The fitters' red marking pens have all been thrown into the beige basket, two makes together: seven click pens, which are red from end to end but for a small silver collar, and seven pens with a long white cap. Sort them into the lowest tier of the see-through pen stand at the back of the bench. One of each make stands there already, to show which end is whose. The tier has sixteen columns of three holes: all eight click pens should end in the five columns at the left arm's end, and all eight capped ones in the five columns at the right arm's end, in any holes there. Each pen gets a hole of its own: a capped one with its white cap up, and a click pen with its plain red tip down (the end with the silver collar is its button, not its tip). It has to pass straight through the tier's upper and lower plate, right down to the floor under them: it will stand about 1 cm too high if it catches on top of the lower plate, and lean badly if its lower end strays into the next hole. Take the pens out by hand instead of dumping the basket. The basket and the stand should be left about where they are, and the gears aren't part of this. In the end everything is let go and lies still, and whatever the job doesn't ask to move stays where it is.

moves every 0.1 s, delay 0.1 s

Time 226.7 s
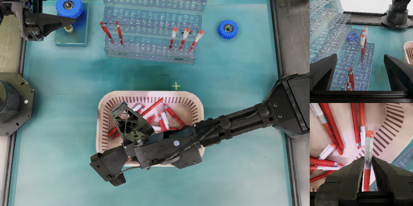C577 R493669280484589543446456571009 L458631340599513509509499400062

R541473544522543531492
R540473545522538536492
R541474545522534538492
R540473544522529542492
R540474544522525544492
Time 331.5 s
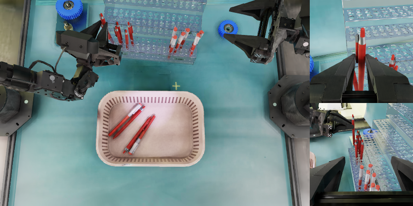C577 R547631331404512527527500596063 L471654344525518595597500475012

L499505501
L500506501
L500507501
L500506501499500500490
L500504501
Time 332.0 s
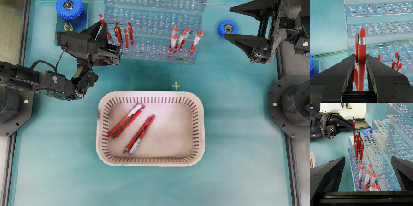C577 R547631331404512527527500596063 L470656345525518595597500475012

L500502500
hold
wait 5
L500503500
L500506500
L499508500
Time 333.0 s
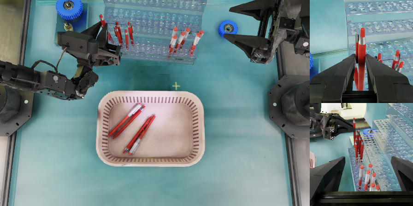C577 R547631331404512527527499596063 L470657345525518595597499475012

L500508500
L500508500
L499508500
L499508500
L499508500
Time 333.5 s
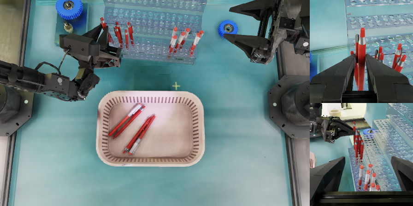C577 R547631331404512527527499596063 L470661345525519595597499475012

L499507500
L500506500
L499507500
L499507500
L499507500
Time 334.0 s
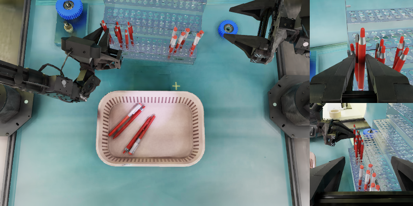C577 R547631331404512527527499596063 L470664345525519595597499475012

L500507500
L499507500
L499507500
L498507500
L499507500
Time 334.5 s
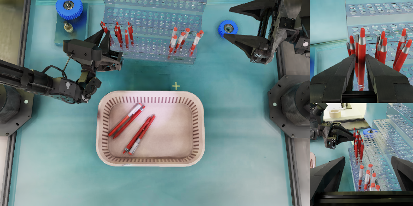C577 R547631331404512527527499596063 L470667345525519595597499475012

L500507501499500500490
L500507502
L500507502498500500490
L500504501
hold
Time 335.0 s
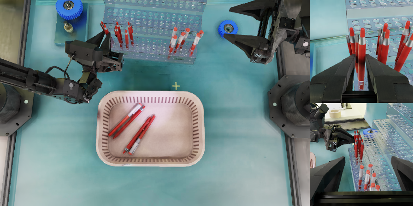C577 R547631331404512527527499596063 L470670345525520595597499475012

hold
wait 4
R497502497501499499500 L500499501500500500514
R494504494502499498500
R486509485505497493500 L499498497499500500500
R479513477507495489500 L498496493498500500492
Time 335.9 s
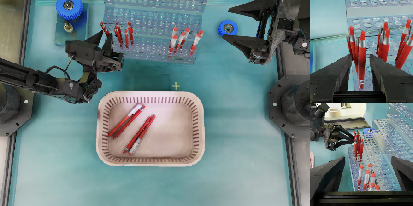C577 R545632330405514527527496596063 L470671345525521595597499475023

R474516471509493485500 L496491483494501501491
R472517469510493483500 L494485475491502502493
R470519467511493479500 L495483477486508501500
R469521465511492476500 L494484484482512500500
R466523461512491472500 L494483493481516498540
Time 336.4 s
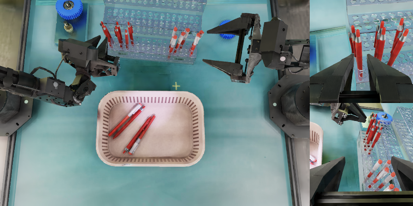C577 R534640318409535521513476596063 L469666339528533590596497471015

R464524459514489468500 L494482499481519496540
R463525457511489465500 L494480501484521495535
R464525456509489464500 L494479501487523494516
R466522458506488466500 L494478499491524494506
R468520460505488467500 L495478499495524494500
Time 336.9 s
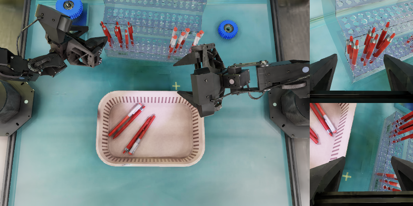C577 R517652301433572518478458588063 L466657339555550567582482446062

R470518463501487470500 L495478499499523494500
R471515464499486472500 L495478499502523493500
R473512466496485475500 L495478499505523493500
R474511466494484476500 L496478499507522493500
R476509467492483479500 L496478499510522493500
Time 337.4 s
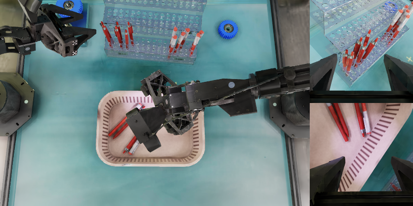C577 R505662287467594510446472580063 L463648340577544547560477424062

R476508468490482481500 L496477499511521492500
R477506470489481484500 L496476500512521491500
R479505472488481486500 L496475499512521490500
R487514475491486492500 L496475500512520488500
R495523478493491496500 L497472501513520487500
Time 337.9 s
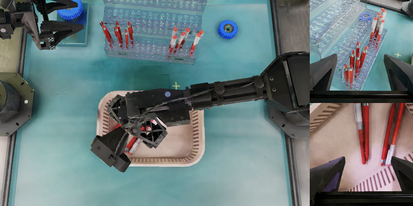C577 R494672273500600490420506560063 L459638340593527524528490404062

R499519485497496500500 L499475502510515488500
R501512488 L500479502506511490500
R503502491 L502486502503506494500
R504496495 L502489503502503496500
R503491497 L503492503501501497500
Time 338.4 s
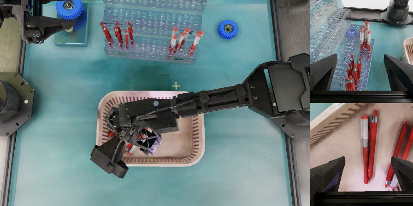C577 R492681268502599487418510556063 L458633339598515510510498401062

R503490497 L503492503
R503491498 L503492504
R502490497 L503492504
R502490497 L502495502
R501489498 L501496501
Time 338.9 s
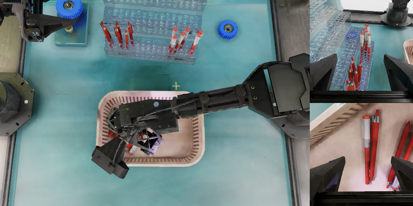C577 R493682268503599487418510556063 L458632340599514509509499400062

R500491500 L501498501
R499493499
R500497500
hold
hold
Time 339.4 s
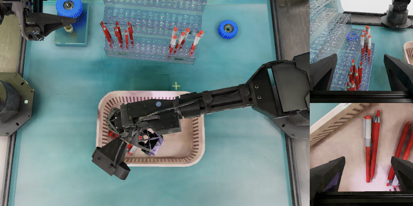C577 R493680267502599486417509555063 L459631340599513509509499400062

hold
hold
R500503501501500499461
R501505499503499498461
R502513499508499496473
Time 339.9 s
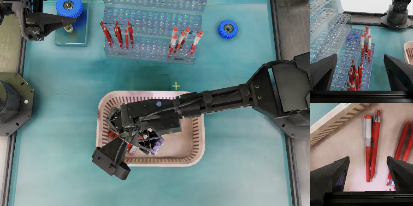C577 R494679267502599487417509555042 L459631340599513509509499400062

R502521497512498494492
R503529497515498492500
R504531497516498492500
R503530499513499494500
R502528501509499496500
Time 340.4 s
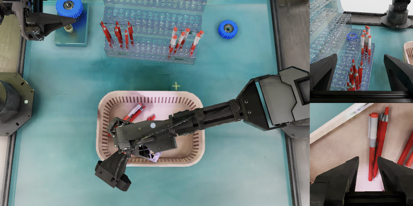C577 R496686266511599504416506554025 L459631340599513509509499400062

R500522503505500498500
R500517504503501498500
R499513503
R500512502
R500510502
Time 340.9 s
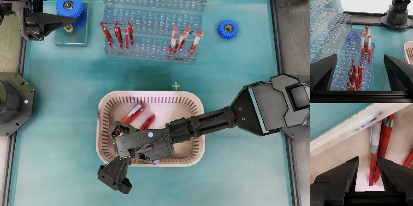C577 R496691266512599510415505553025 L459631340599513509509499400062

R499508501
R499508501
R499506501
R500503501
hold
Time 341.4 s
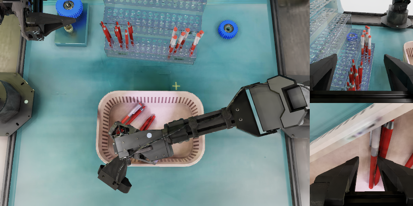C577 R496693267514598511416506554025 L459631340599513509509499400062

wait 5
R500501500
R501502501
R502505503500501499500
R503507504
R505508505
R504508505
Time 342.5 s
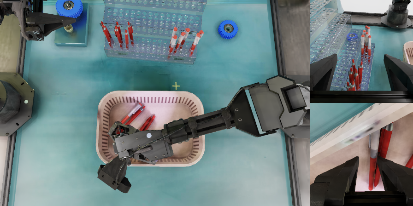C577 R496694267513599511416505554025 L459631340599513509509499400062

R504507504
R503507504
R504508505
R504508505
R505508504
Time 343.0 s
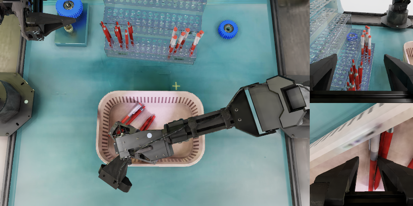C577 R496695267513599511416505554025 L459631340599513509509499400062

R503504502
R500501500500501500500
hold
hold
hold
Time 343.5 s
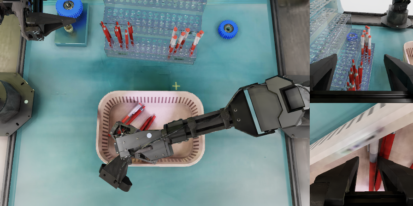C577 R496696267513599511416505554025 L459631340599513509509499400062

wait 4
R498498501
R496497501499500501500
R495497502
R495499502
R496502503
R498506505
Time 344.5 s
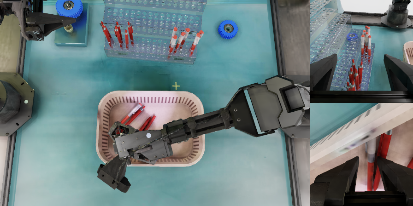C577 R495695266512599510416504555025 L459631340599513509509499400062

R501508505500500498500
R503509505
R503508505
R501506504
R501504504
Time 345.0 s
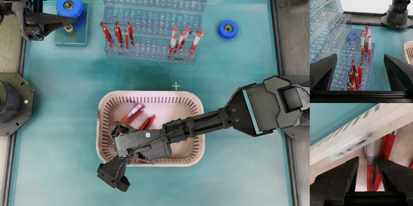C577 R495696267512599510417505555024 L459631340599513509509499400062

R501503504
R501503503
R501503503
R500503503
R501503503
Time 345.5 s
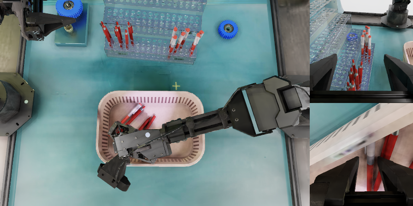C577 R495697267513599510416505554024 L459631340599513509509499400062

R500503503
R501503503
R501503503
R501503503
R501503503501500500476
R501503503501500500476
R502503501500500499488
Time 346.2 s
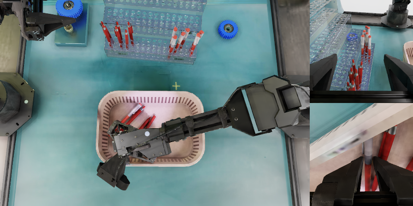C577 R494697268512599510416505555010 L459631340599513509509499400062

R503502500500500499493
R503502500500500499493
R502502500500500499493
R503498499
R502494500
R501477499
R499460497
R497439498502503502493
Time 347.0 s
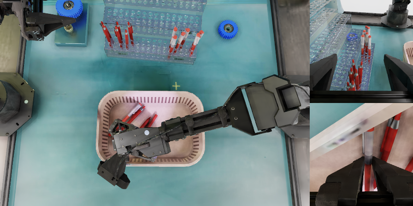C577 R496695269516598511417507555008 L459631340599513509509499400062

R498422500503506504493
R506428512513521510493
R514443523523535513493
R522458531530544517493
R526466533533545520493
